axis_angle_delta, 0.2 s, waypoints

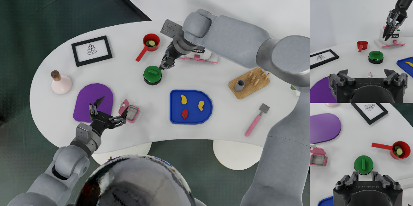R 588 -21 120, 11 36 -93, 95 -30 0, 31. L 441 137 99, 85 -33 -40, -36 -93 1, 95. Camera 2 -20 1143, 39 2 -92, 4 -100 0

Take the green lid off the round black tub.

right position: 0.0 0.0 0.0; rotation: 0.01 -0.80 0.60 0.2; gripper: 3.2
left position: 2.3 -0.3 2.5; rotation: -0.31 -0.52 0.80 0.9; gripper: 9.6
